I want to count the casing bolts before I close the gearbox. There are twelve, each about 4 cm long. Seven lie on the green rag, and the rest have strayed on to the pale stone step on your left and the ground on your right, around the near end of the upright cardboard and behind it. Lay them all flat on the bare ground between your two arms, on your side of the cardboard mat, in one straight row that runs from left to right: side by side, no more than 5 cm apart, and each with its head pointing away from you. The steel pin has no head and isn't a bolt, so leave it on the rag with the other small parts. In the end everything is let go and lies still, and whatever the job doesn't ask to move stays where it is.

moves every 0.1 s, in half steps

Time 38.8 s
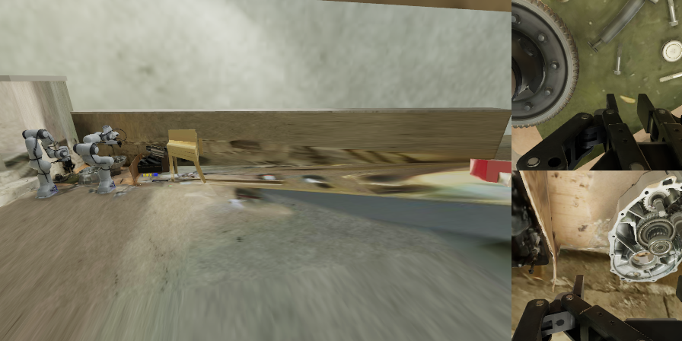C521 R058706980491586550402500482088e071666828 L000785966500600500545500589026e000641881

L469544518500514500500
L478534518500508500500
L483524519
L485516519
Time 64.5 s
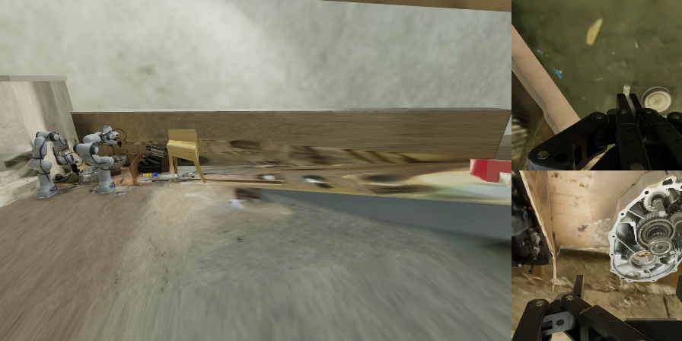C521 R058706980491586550402500482088e071666828 L000801986511598515405506530005e000651904

L519366506496490501495
L540336515496484501495
L577334511496480501495
L603346505495476503495
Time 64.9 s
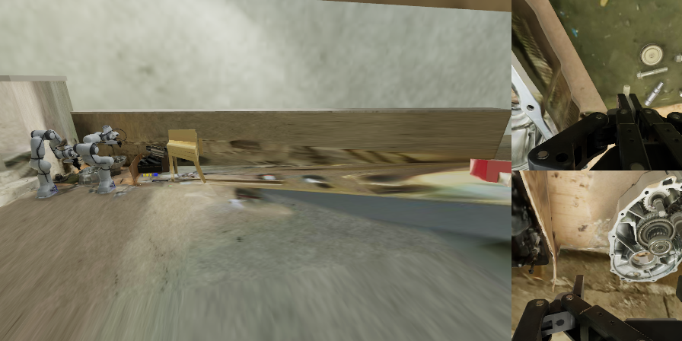C521 R058706980491586550402500482088e071666828 L000782991508599514403504525005e000645893

L628380486493476505495
L640410472492476506495
L645444457494478507495
L645466447496478509495
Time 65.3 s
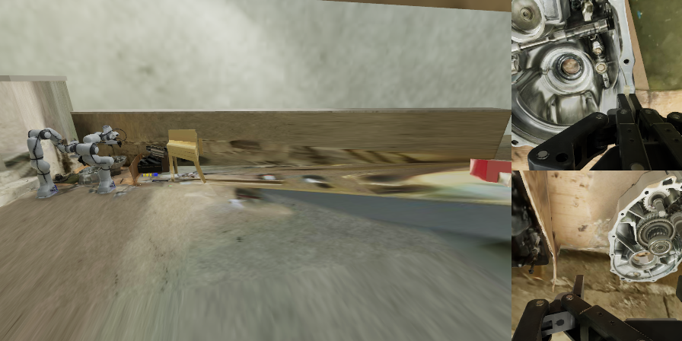C521 R058706980491586550402500482088e071666828 L000769990506599513401504515005e000642884

L639482431496480509495
L633488421497480512495
L623488409500480510495
L617486399500480510495
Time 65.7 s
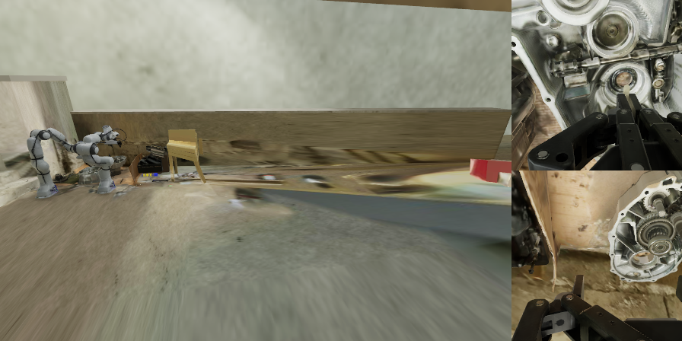C521 R058706980491586550402500482088e071666828 L000770980502599511400501507005e000641882

L606482386502482509495
L597476378502482509495
L587472370504482509495
L578470364506484510495
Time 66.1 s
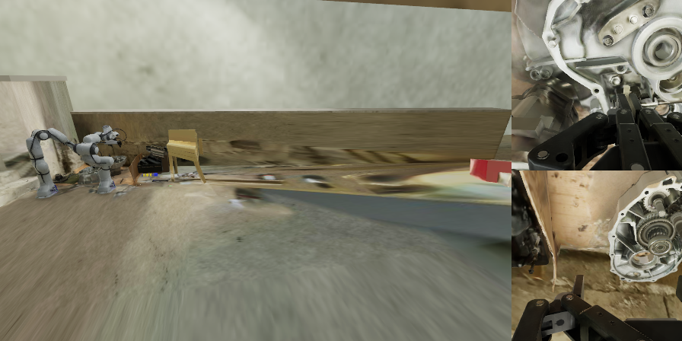C521 R058706980491586550402500482088e071666828 L000770964500599510400500500005e000641878

L569472358506484508495
L561474356509486506495
L549488353509486506495
L541502353509486506495
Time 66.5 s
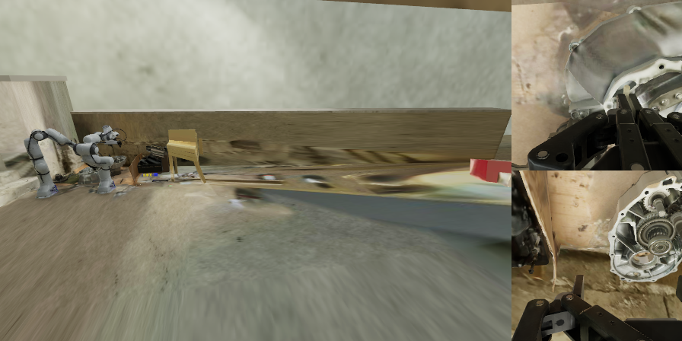C521 R058706980491586550402500482088e071666828 L000770942499599511400499495005e000640872

L525530360509486504495
L515554368511486505495
L503578380512486503495
L497598387510486500495
